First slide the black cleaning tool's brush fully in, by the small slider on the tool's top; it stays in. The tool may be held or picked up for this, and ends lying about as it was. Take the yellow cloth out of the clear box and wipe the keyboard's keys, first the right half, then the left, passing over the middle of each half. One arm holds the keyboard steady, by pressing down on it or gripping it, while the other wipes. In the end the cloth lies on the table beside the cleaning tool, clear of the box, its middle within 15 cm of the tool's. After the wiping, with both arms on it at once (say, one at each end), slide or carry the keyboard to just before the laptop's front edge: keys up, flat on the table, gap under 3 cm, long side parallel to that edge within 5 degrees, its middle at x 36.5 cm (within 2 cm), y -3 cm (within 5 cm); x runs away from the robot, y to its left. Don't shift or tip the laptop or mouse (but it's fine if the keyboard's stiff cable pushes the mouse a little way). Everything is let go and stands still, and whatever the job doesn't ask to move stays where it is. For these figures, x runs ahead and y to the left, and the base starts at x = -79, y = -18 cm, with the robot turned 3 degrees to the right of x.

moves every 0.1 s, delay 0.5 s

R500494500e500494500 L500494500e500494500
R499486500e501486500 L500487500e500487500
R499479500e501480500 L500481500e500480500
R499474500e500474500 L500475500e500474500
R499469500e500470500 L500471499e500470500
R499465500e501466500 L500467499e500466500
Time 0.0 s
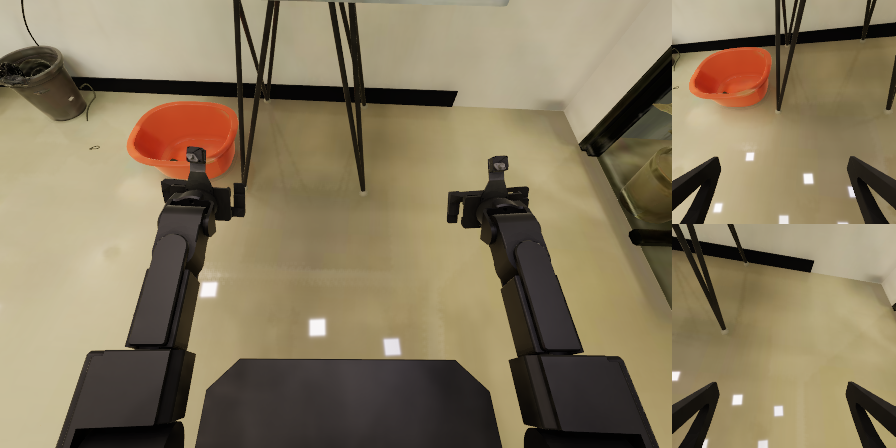C560 R571632349510555583599486497099e574607232 L430628353490553584599515503099e425606235

R499462500e500462500 L501462500e501462500
R498458501e499458499 L502459501e501458500
R499457501e499454500 L501459501e501454500
R499457501e499450499 L501459501e501450500
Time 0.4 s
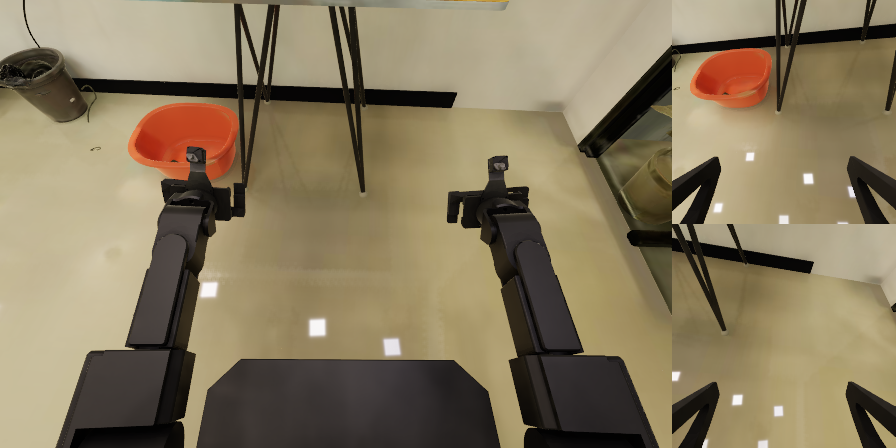C560 R571632349510556583599486497099e574607232 L430628353490553584599515503099e425607235

R500457501e499446499 L502459501e503447499
R501457502e498443499 L503459502e504443499
R501456502e497439499 L503458502e505440499
R500455502e496435499 L503458503e506436499
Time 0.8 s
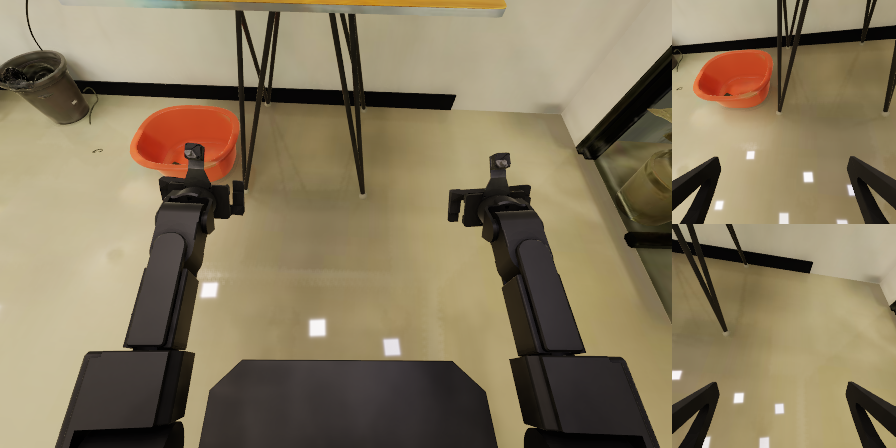C560 R570629349510556582599487497099e574607232 L430625353489554584599515503099e425607235

R500461503e494439499 L502463504e508439499
R499469503e493442499 L503470503e509443498
R500468502e492438498 L502470502e509439497
R500472501e492441498 L502474501e509442497
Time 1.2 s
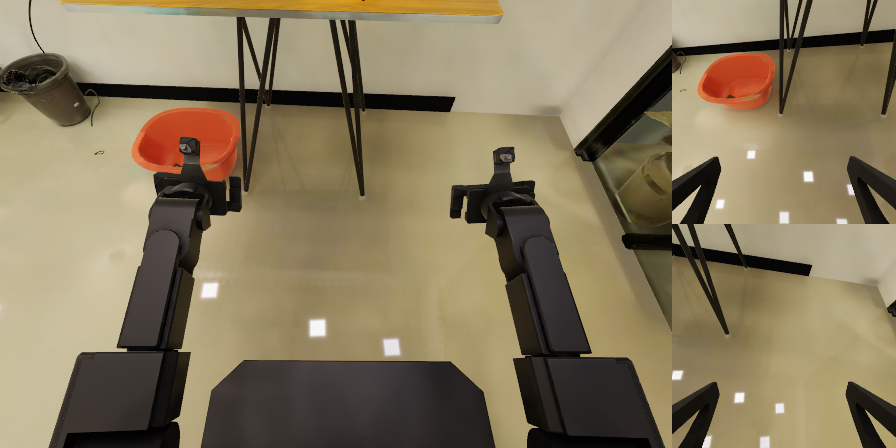C560 R570626349510556582599487497099e575607232 L430622352489554583599515503099e424606236

R500467502e492437498 L502469501e509438497
R500471501e492440498 L502472501e509441497
R500466502e492436498 L502468502e509437497
R500470501e492439498 L502471502e509440497
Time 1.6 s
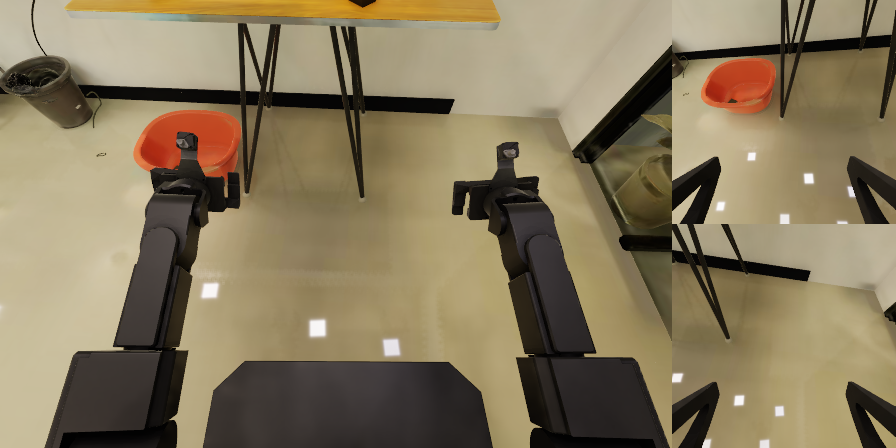C560 R570624349510555583599486497099e576607232 L430620353489553584599515503099e423606236

R500472502e492442498 L502474502e509443497
R500468502e492438498 L502470502e509439497
R500472501e492441498 L502473501e509442497
R500467502e492437498 L502469501e509438497
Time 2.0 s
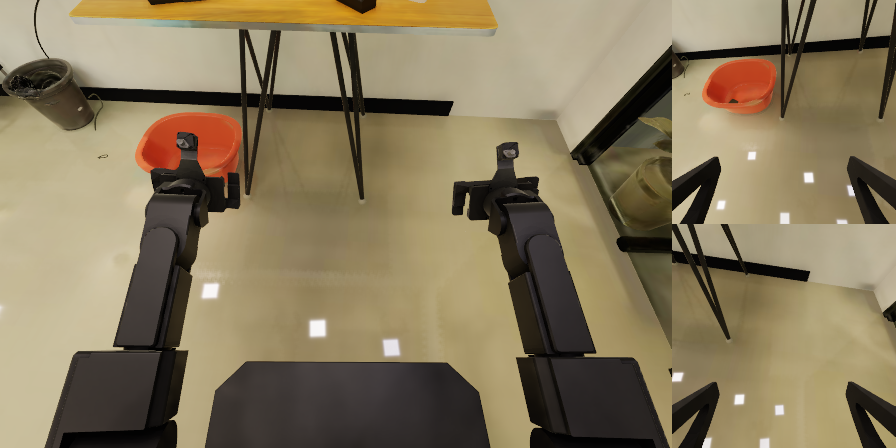C560 R570624349510556582599486497099e576607232 L430620353489553584599515503099e423606236

R500471501e492440498 L502473501e509441497
R500466502e492436498 L502468502e509437497
R500470502e492439498 L502471501e509440497
R500472502e492442498 L502474502e509443497
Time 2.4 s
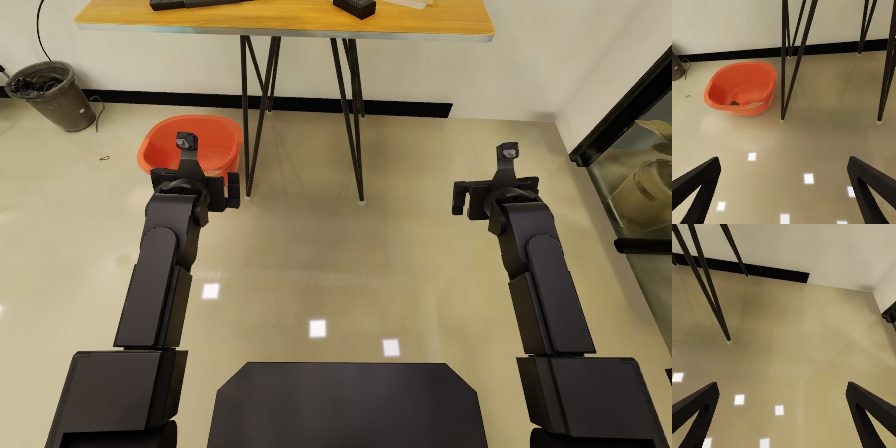C560 R570624349510555583599486497099e576607232 L430620353489553584599515503099e423606236

R500468502e492438498 L502470502e509439497
R500471501e492441498 L502474501e509442497
R500467502e492437498 L502469501e509438497
R500471501e492440498 L502473501e509441497
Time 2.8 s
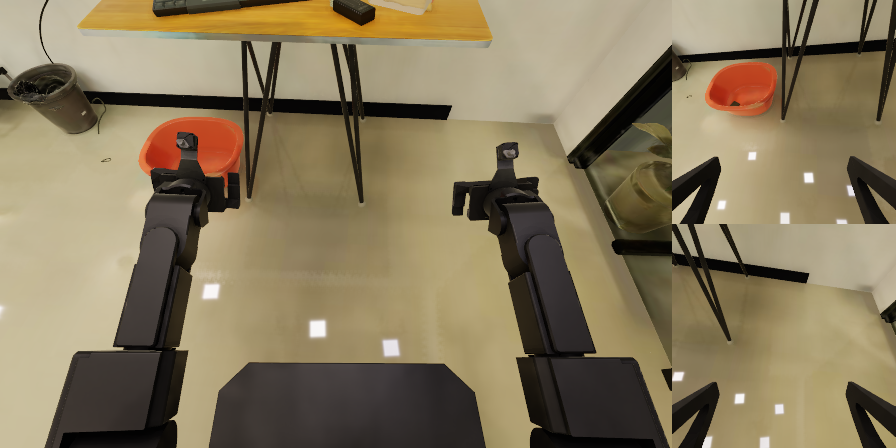C560 R570624349510556582599486497099e576607232 L430620352489554584599515503099e423606236

R500466502e492436498 L502468502e509437497
R500470502e492439498 L502472501e509440497
R500472502e492442498 L502474502e509443497
R500468502e492438498 L502470502e509439497
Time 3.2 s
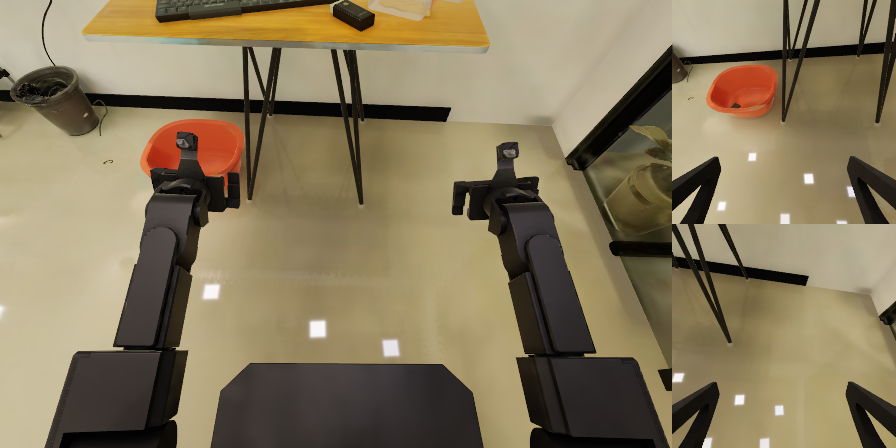C560 R570624349510556582599486497099e576607232 L430620353489553584599515503099e423606236

R500471501e492441498 L502474501e509442497
R500467502e492437498 L502469501e509438497
R500471501e492440498 L502473501e509441497
R500466502e492436498 L502468502e509437497
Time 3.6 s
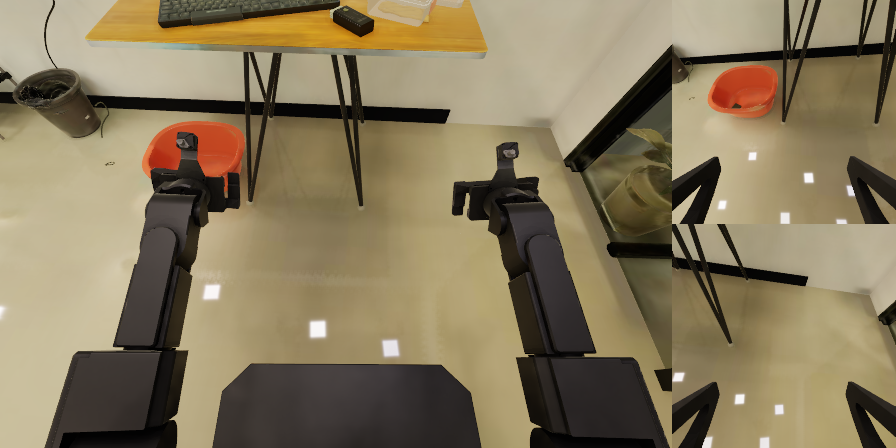C560 R570624349510555583599486497099e576607232 L430620353489553584599515503099e423606236

R500470502e492439498 L502472501e509440497
R500472502e492442498 L502474502e509443497
R500468502e492438498 L502470502e509439497
R500471501e492441498 L502474501e509442497
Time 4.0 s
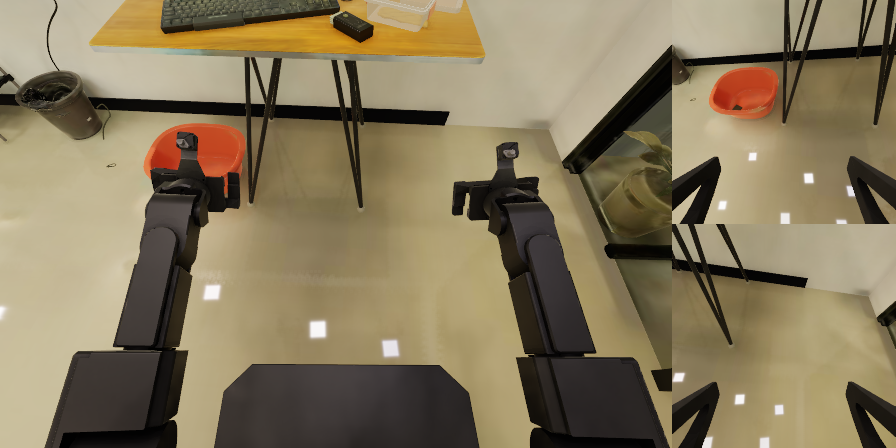C560 R570624349510555583599486497099e576607232 L430620353489553584599515503099e423606236

R500467502e492437498 L502469501e509438497
R500471501e492440498 L502473501e509441497
R500466502e492436498 L502469502e509437497
R500470502e492439498 L502472501e509440497
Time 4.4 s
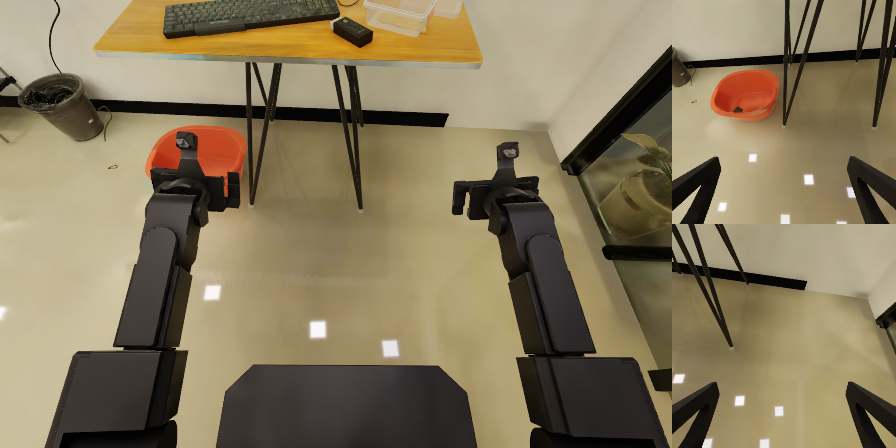C560 R570624349510555583599486497099e576607232 L430620353489553584599515503099e423606236

R500472502e492442498 L502474502e509443497
R500469502e492438498 L502471502e509439497
R500471501e492441498 L502474501e509442497
R500467501e492437498 L502469501e509438497
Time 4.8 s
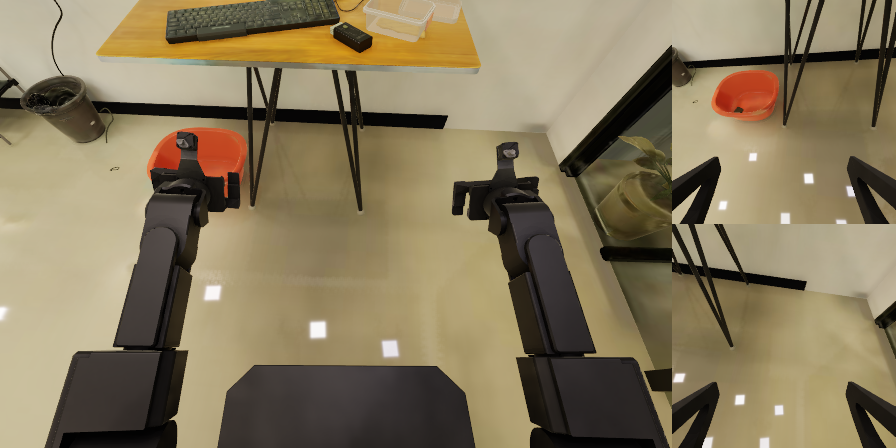C560 R570624349510556582599486497099e576607232 L430620353489553584599515503099e423606236

R500471501e492440498 L502473501e509441497
R500466502e492436498 L502468502e509437497
R500470501e492439498 L502472501e509440497
R500472502e492442498 L502474502e509443497
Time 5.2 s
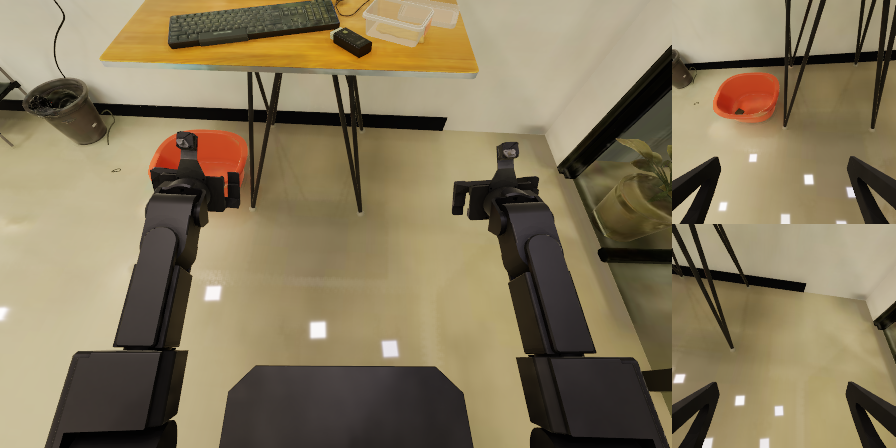C560 R570624349510555583599486497099e576607232 L430620353489553584599515503099e423606236

R500468502e492438498 L502471502e509439497
R500472501e492441498 L502474501e509442497
R500467502e492437498 L502469501e509438497
R500471501e492440498 L502473501e509441497
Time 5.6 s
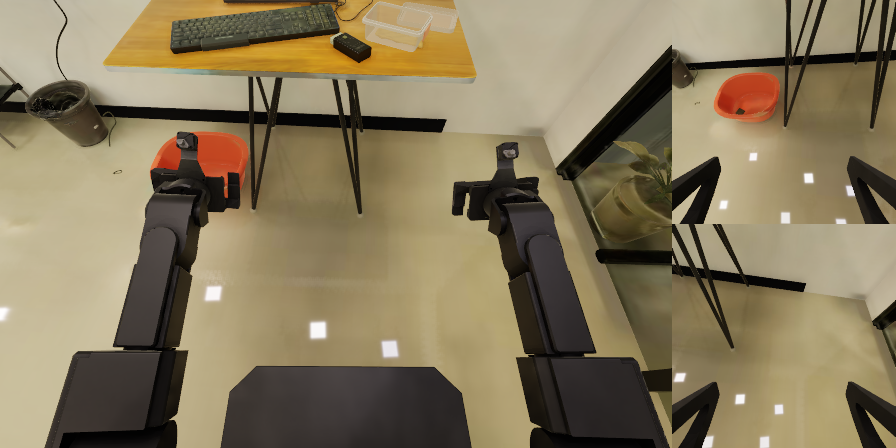C560 R570624349510556582599486497099e576607232 L430620352489553584599515503099e423606236

R500467502e492436498 L502469502e509437497
R500470502e492439498 L502472501e509440497
R500473502e492442498 L502474502e509443497
R500469502e492438498 L502470502e509439497
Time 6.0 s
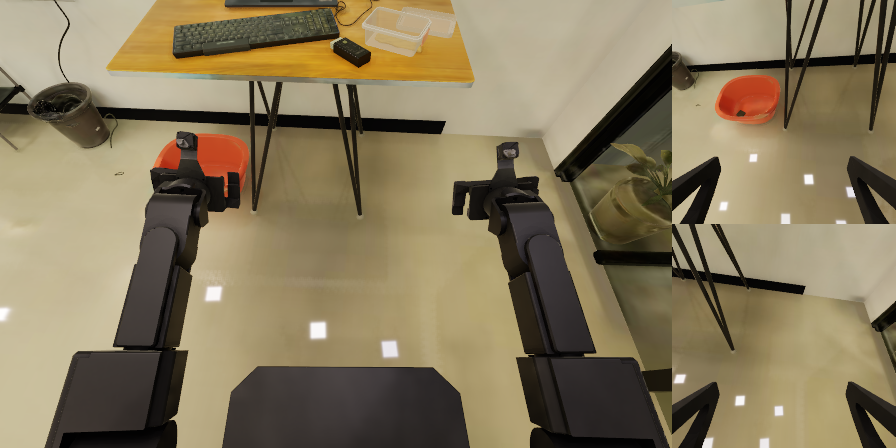C560 R570624349510555583599486497099e576607232 L430620353489553584599515503099e423606236

R500472501e492441498 L502474501e509442497
R500470501e492440498 L502472501e509441497
R500474501e492443498 L502476501e509444497
R500476501e492446498 L502479501e509447497
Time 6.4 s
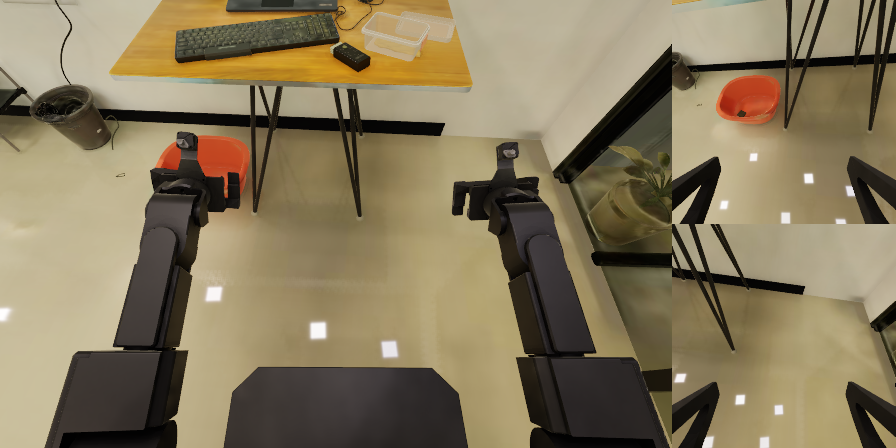C560 R570624349510555583599486497099e576607232 L430620353489553584599515503099e423606236

R500480501e492449498 L502482501e509450497
R500484500e492452498 L501485500e509453497
R500485499e493455498 L500487499e508456497
R501484499e494458498 L501487499e507458498
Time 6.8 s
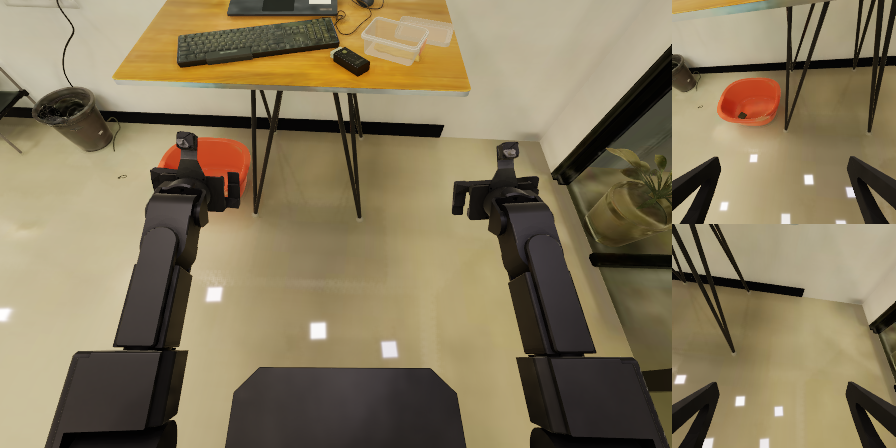C560 R570624349510555583599486497099e576607232 L430620353489552584599515503099e423606236

R500484500e494461498 L501486499e507461498
R500484500e494464499 L502485500e507464498
R499484499e494467499 L501484500e507467499
R498484500e494470499 L499484500e505469498
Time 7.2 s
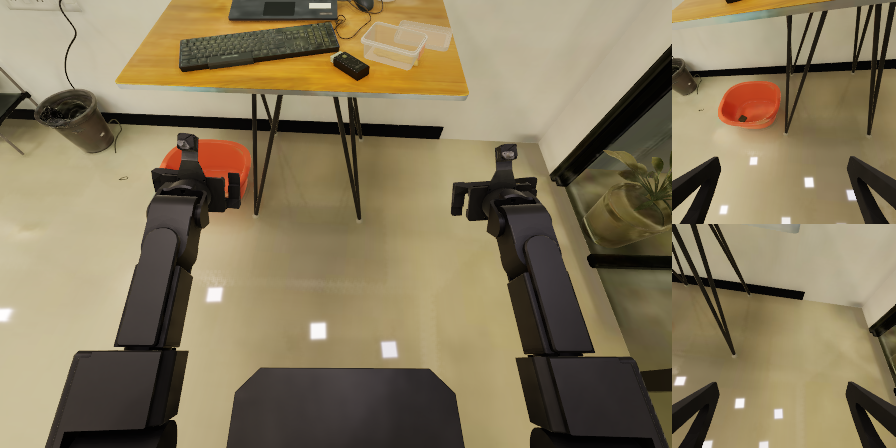C560 R570626350510554583599486497099e576607232 L430621353489552585599515503099e424606236

R497484500e495472499 L498483499e503472498
R499485499e497475499 L498484499e502475499
R500483500e498477499 L499484499e502478499
R500484500e499480499 L499486499e502481499
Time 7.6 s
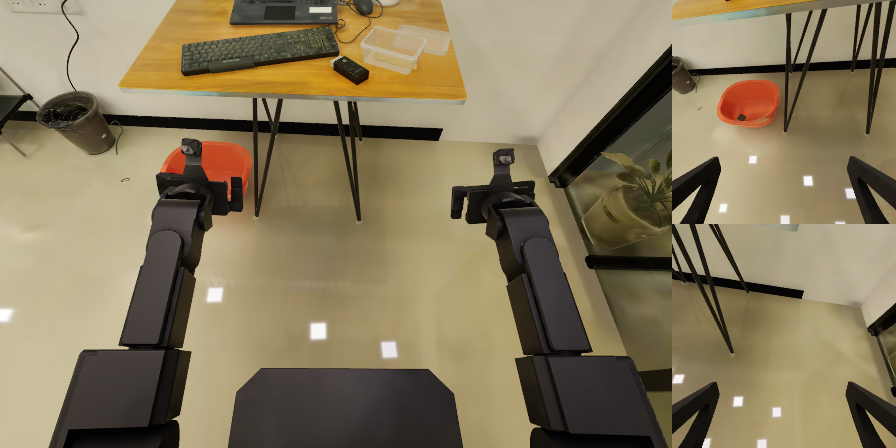C560 R571629350510554583599485497099e575607232 L431625353490552585599515503099e424606236

R499486500e499483499 L500486499e501483499
R499488500e499486499 L500489499e500486499
R499492500e499489499 L500492499e500489499
R499494500 L501495499
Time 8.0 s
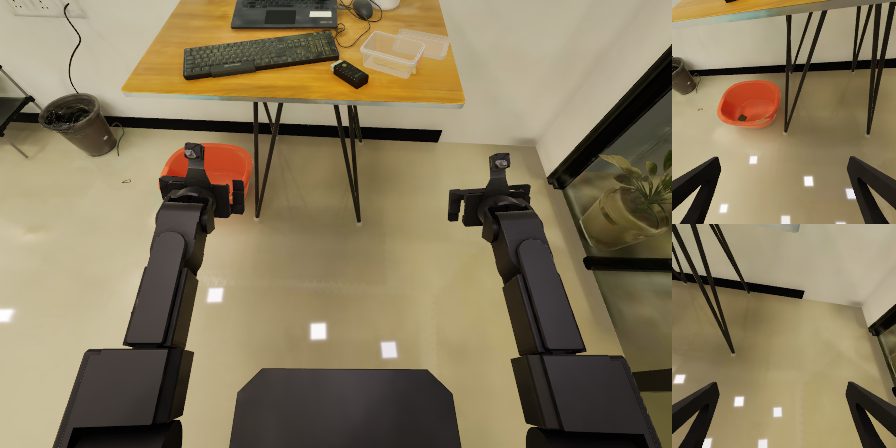C560 R571631350510555583599486498099e574607232 L430627354489552584599515503099e425607236

R499496501 L501496500
R499498500
R499498501
R499498501 L501498500
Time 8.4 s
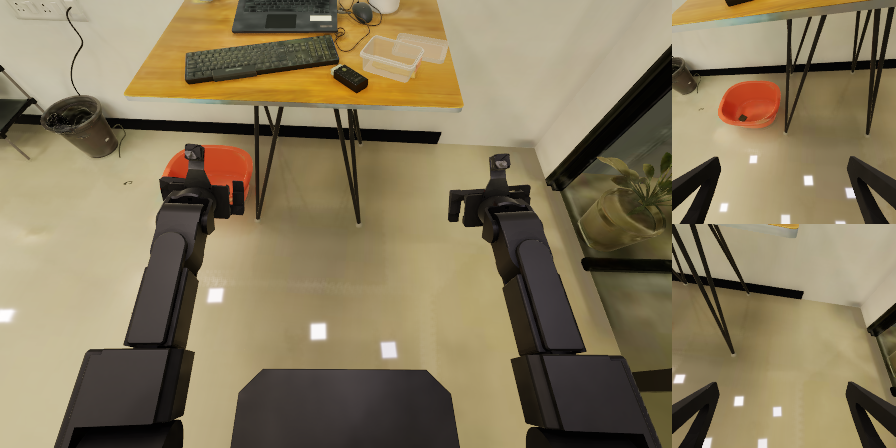C560 R571631350510555583599486497099e574607232 L430627353489553584599515503099e425607236

R499498500
R499498500
hold
hold
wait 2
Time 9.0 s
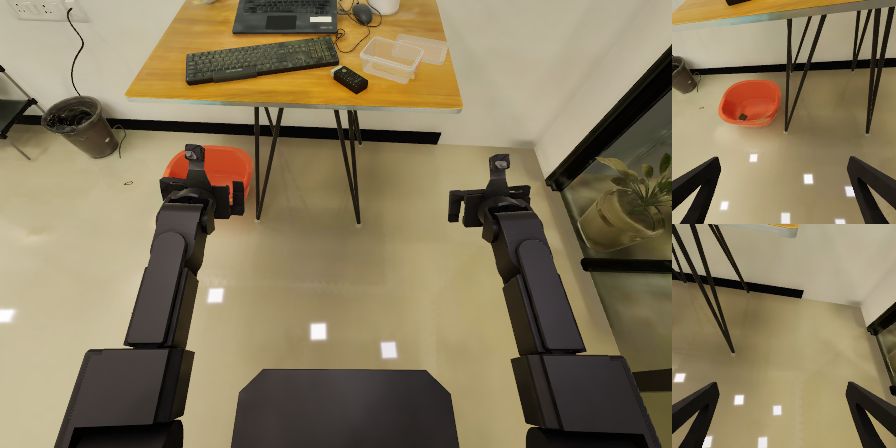C560 R571631350510555583599486497099e574607232 L430627353489553584599515503099e425607236

R500498498499497498500 L501498499
R500496497499494497500 L502497498
R502493493498487492500 L502496496500502499494
R506491489496481488500 L503495494500503499494
R510488487496479486500 L503494490500503499489
R508486488496478486500 L502492487500504499492
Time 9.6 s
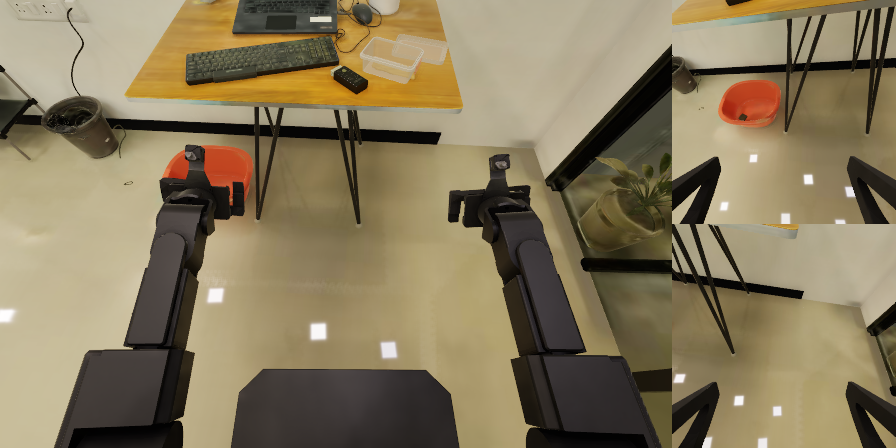C560 R570631349509555583599486499099e576606232 L430627353489553584599515503099e425607235

R505487488496478486500 L502489485500505498485
R506487489496478486500 L503487483500506498489
R505486489496478486500 L502485482500506498483
R506484492497478486500 L501485482500505498489
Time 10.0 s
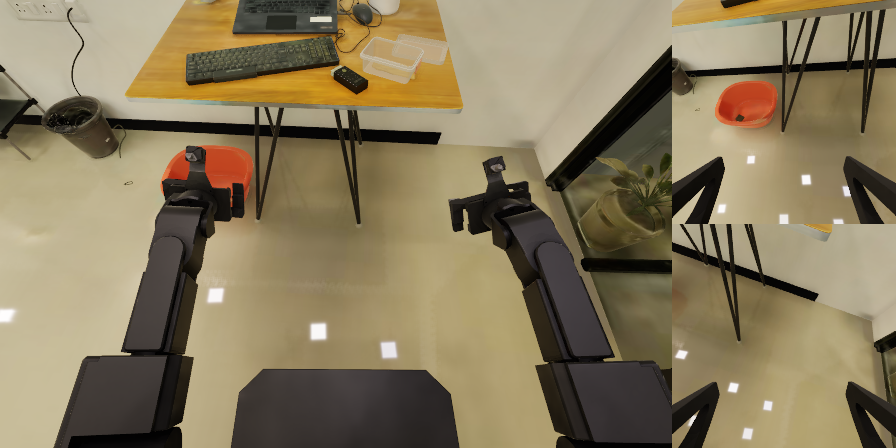C560 R569629345494561579592473528099e588601231 L432626350494553584599513499087e424607232

R505483492497478486500 L501484482500505499483
R506484492496478486500 L502484482500506498488
R505484491496477487500 L501484482501506498483
R507484493497478486500 L500485482501505499489
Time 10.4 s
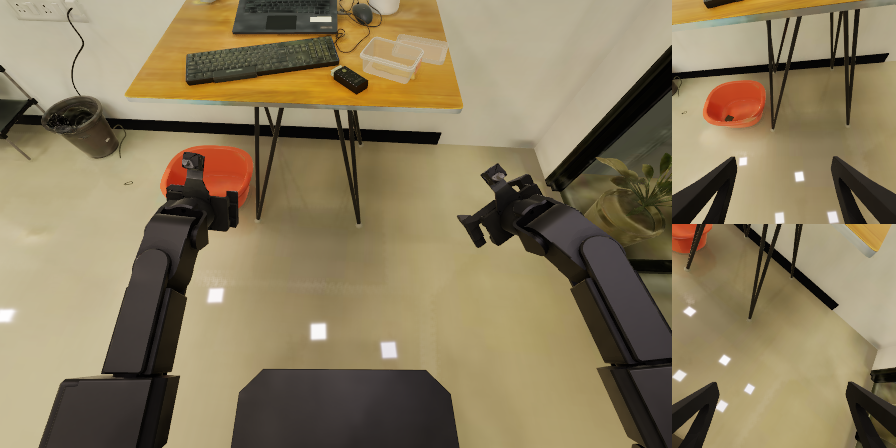C560 R569627338482568571574463555099e602594232 L436623343503555584599510490068e421606227

R507485492497478486500 L501486482500505499484
R505486491496478486500 L502486483500505499490
R506485491496478486500 L500486486500504499487
R506485492497478487500 L500488487500504499492
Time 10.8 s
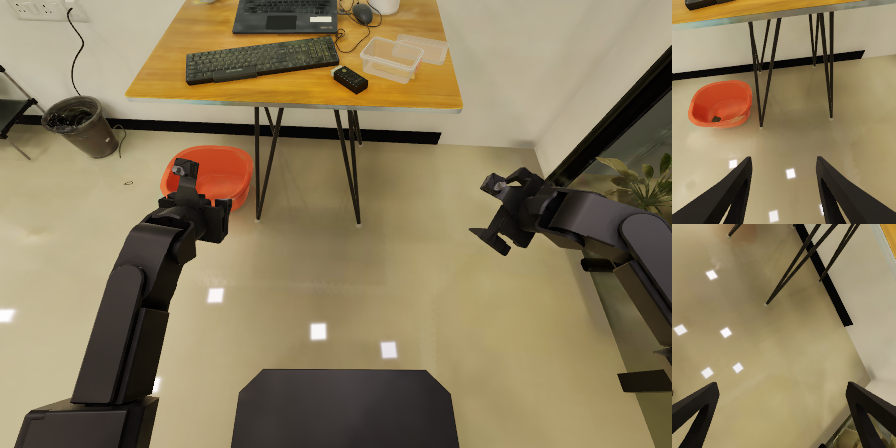C560 R569623332472578555540457581099e615581238 L438618335514555582598506480041e416604220

R508486492497478486500 L500489488501504499489
R507486491496478486500 L500490488500504499493
R506485492497478486500 L499491490500503499492
R506485492497478486500e510463526 L499491492501502499500
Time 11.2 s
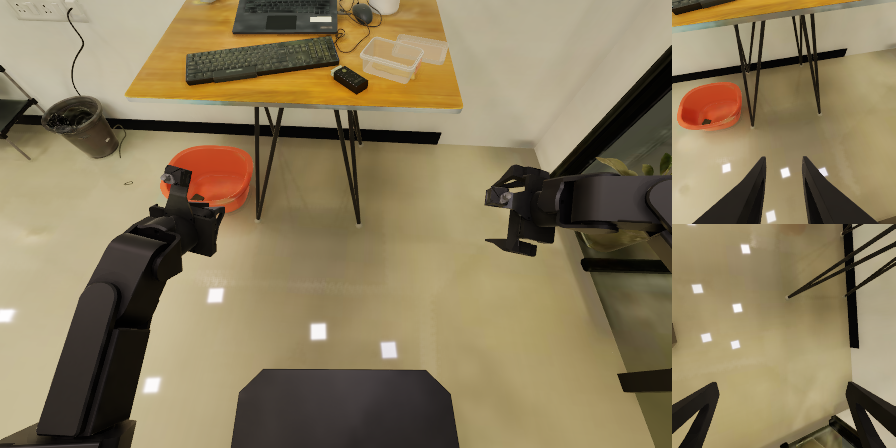C560 R568619327470586541507460591099e621573245 L440615329520556580596503473024e413602215

R506486491497480488500e510460525 L499493493500502499500
R511488491498481487500 L499494493
R507491492498485490500 L497493496500501500500
R502492493498488492500 L498494496500502500500
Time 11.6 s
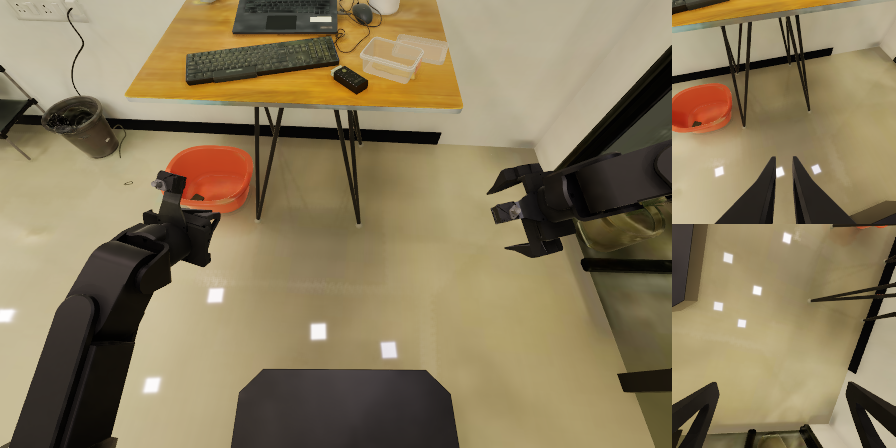C560 R569616322475594525470468590099e624563254 L442612324526555579594501467010e410600211

R505492498500492494500e504471513 L497496498501501501493
R504493500500495497500e505470511 L496497498500500500493
R511495498499498496500 L497498499
R508497500 L497497501
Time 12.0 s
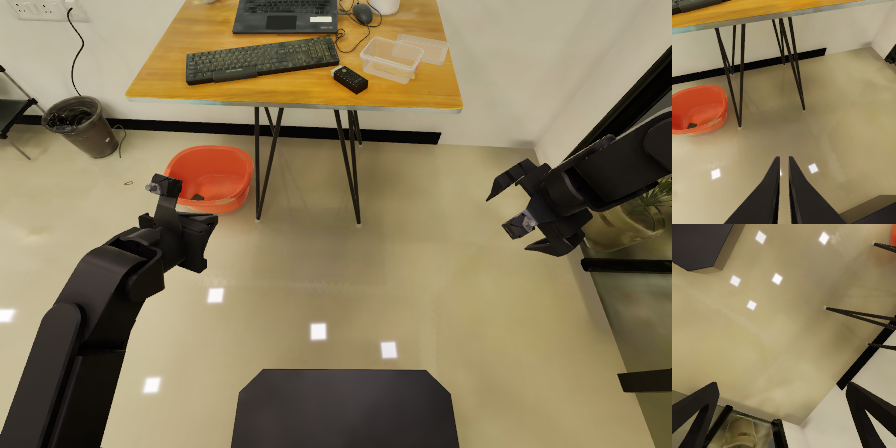C560 R569613318483598514443479579099e626552263 L443610321530555578594500465007e409599209

R505498501 L497497501
R505498500 L496497501
R505498500 L497497501
R505498500 L499498501
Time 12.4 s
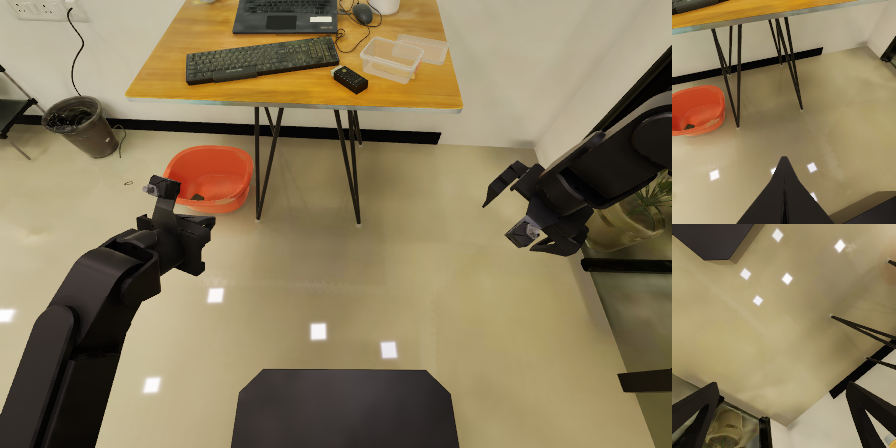C560 R569611317487599511435483574099e626546267 L443610320531555577593500463000e408598209

R505498501
R503498501
R502498501
R501498501
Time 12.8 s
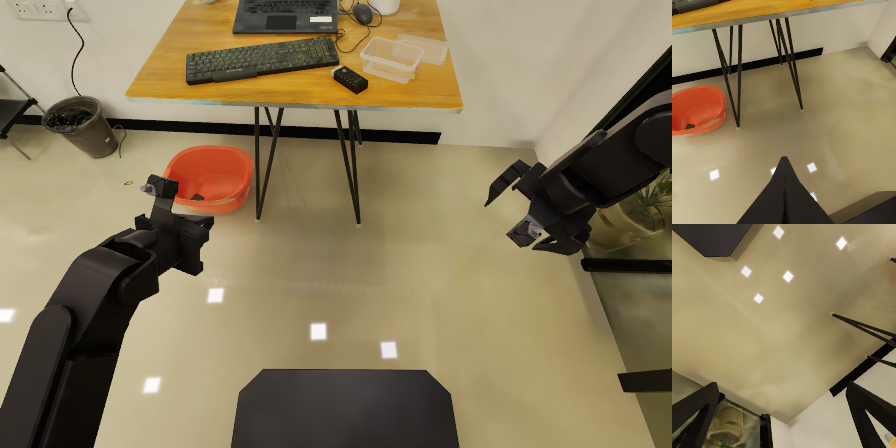C560 R569611317488599511435483574099e627545267 L442609320530556578593500464000e408598209

R501498501
hold
hold
hold
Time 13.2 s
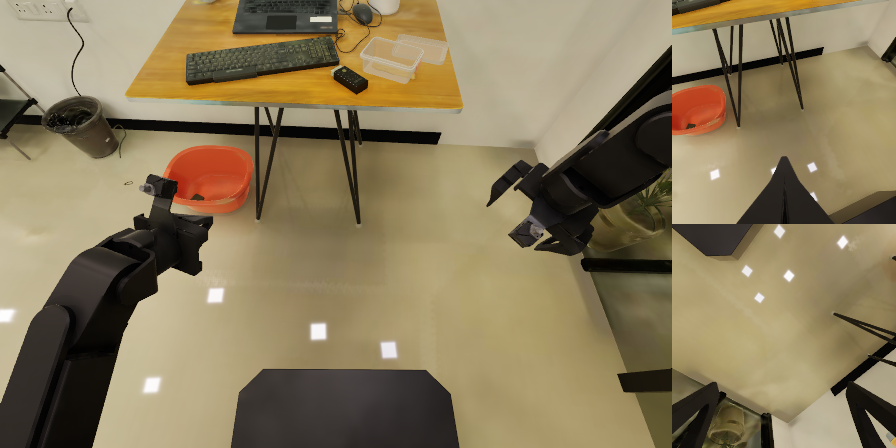C560 R570611317488599511435484574099e627544267 L442609320530556577593500464000e408598209

B504503499
B509505499
B513507500
B517509500
B518510500
B518510500
B518510500
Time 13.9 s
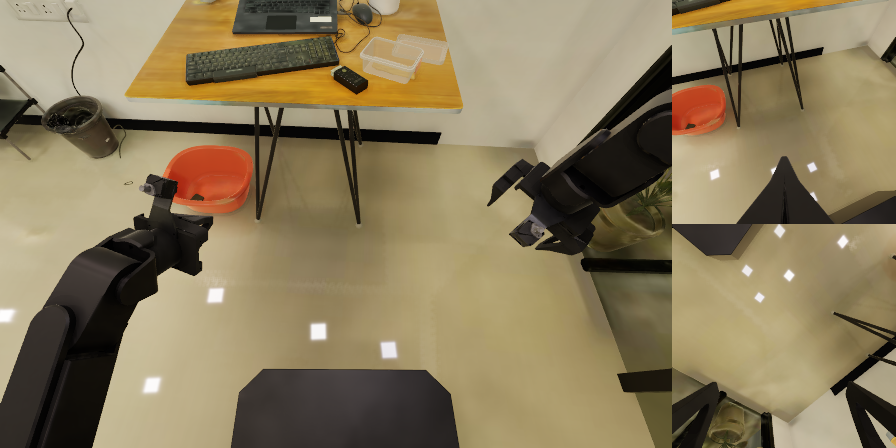C560 R570611317489599511435484574099e627544268 L442609320530556577593500464000e408598209

B518510500
B518510500
B518510500
B518510500
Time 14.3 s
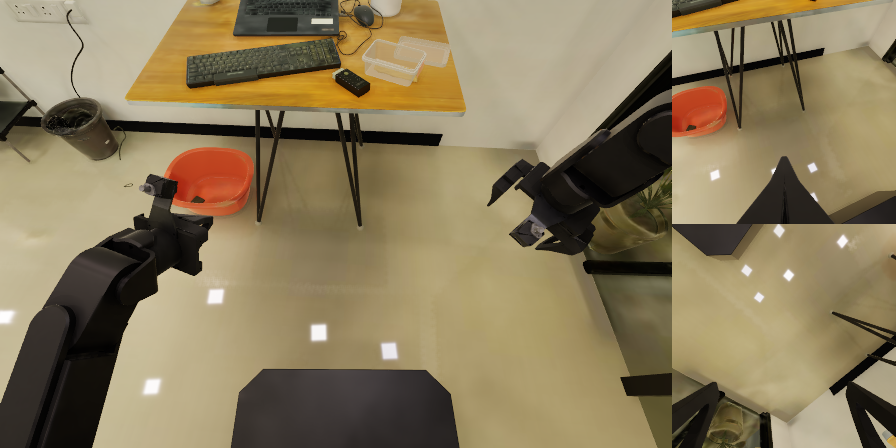C560 R570611317489599511435484574099e627544267 L442609320530556577593500464000e408598209

B518510500
B518510500
B518510500
B518510500
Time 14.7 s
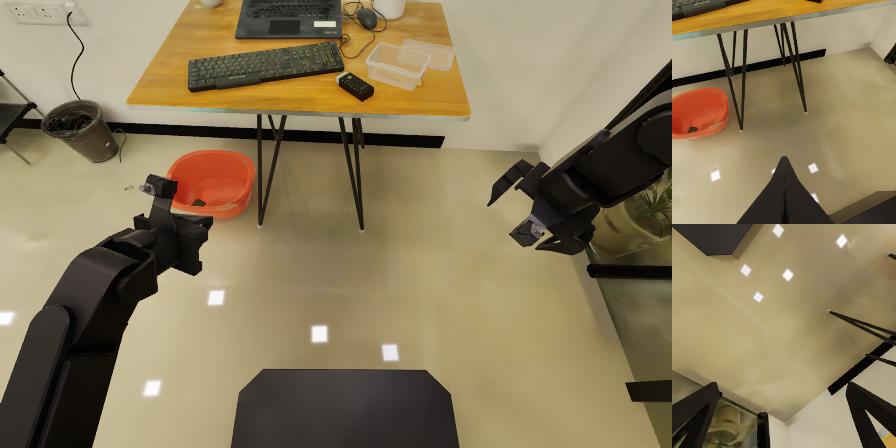C560 R570611317489599511435484574099e627544267 L442609320530556577593500464000e408598209

B518510500
B518510500
B518510500
B518510500
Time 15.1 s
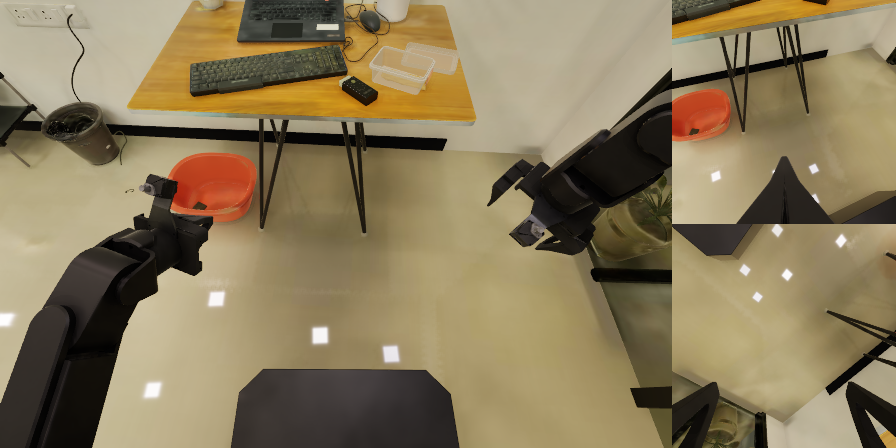C560 R570611317489599511435484574099e627544267 L442609320530556577593500464000e408598209

B518510500
B518510500
B518510500
B518510500
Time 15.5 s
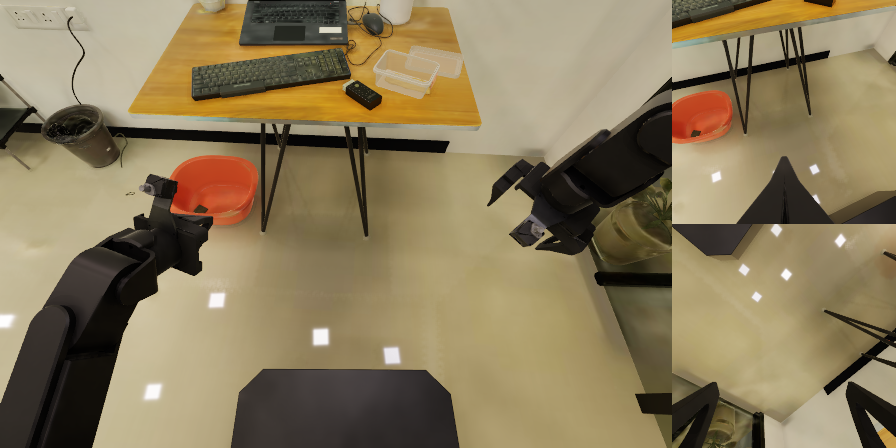C560 R570611317489599511435484574099e627544267 L442609320530556577593500464000e408598209

B518510500
B518510500
B518510500
B518510500
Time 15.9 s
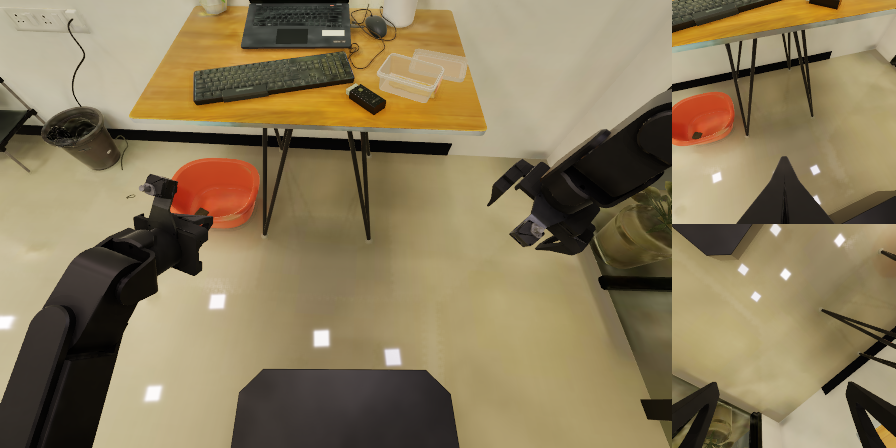C560 R570611317489599511435484574099e627544267 L442609320530556577593500464000e408598209

B518510500
B518510500
B518510500
B518510500
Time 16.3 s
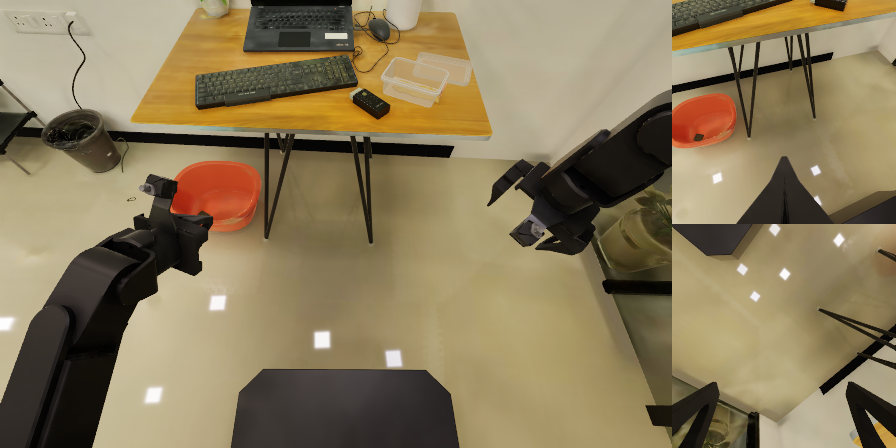C560 R570611317489599511435484574099e627544267 L442609320530556577593500464000e408598209

B518510500
B518510500
B518510500
B518510500
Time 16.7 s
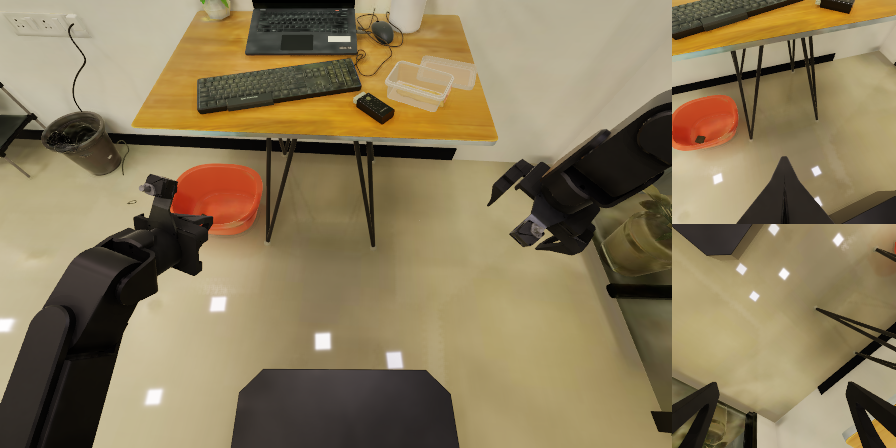C560 R570611317489599511435484574099e627544267 L442609320530556577593500464000e408598209

B518510500
B518510500
B518510500
B518510500
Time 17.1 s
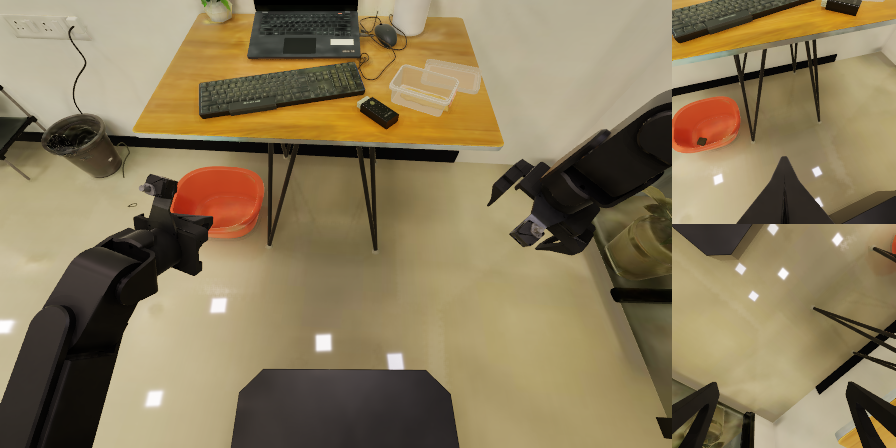C560 R570611317489599511435484574099e627544267 L442609320530556577593500464000e408598209

B518510500
B518510500
B518510500
B518510500
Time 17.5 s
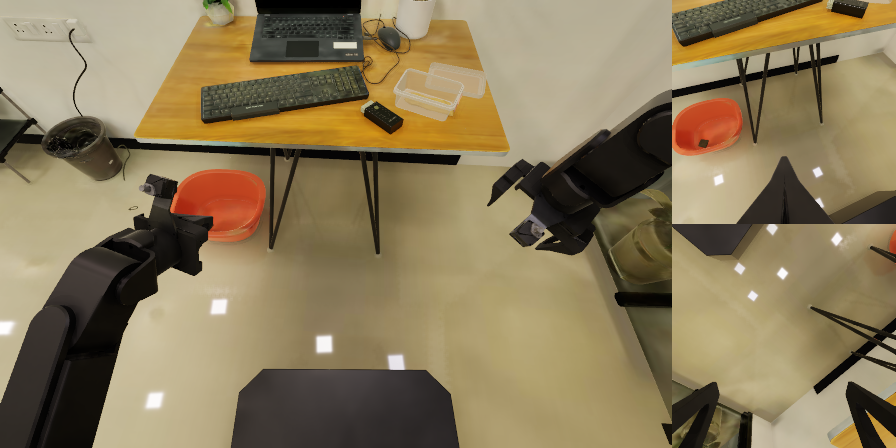C560 R570611317489599511435484574099e627544267 L442609320530556577593500464000e408598209

B518510500
B518511500
B518511500
B518510500
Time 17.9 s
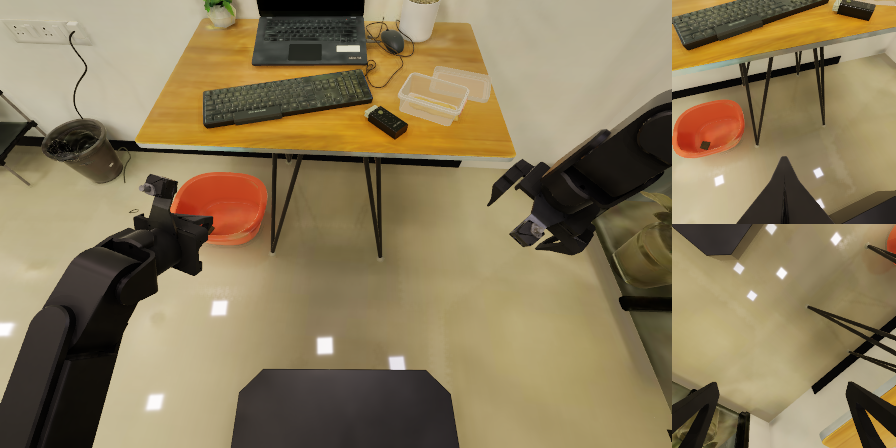C560 R570611317489599511435484574099e627544267 L442609320530556577593500464000e408598209

B518510500
B518510500
B518510500
B518510500
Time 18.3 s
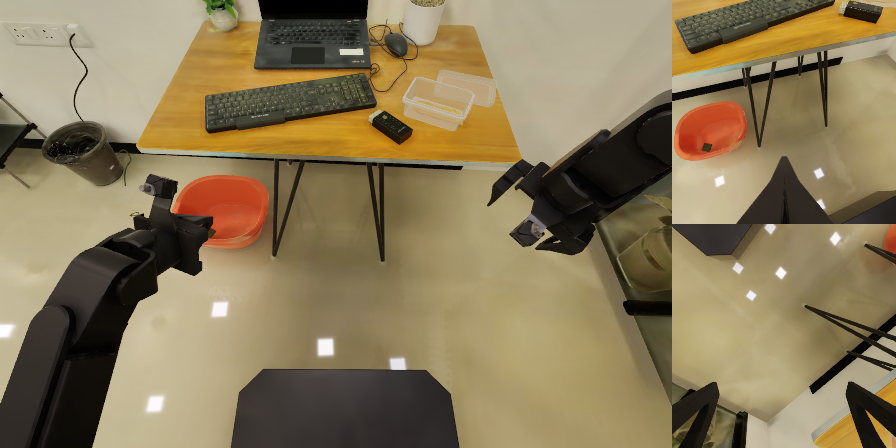C560 R570611317489599511435484574099e627544267 L442609320530556577593500464000e408598209

B518510500
B518510500
B518510500
B518510500
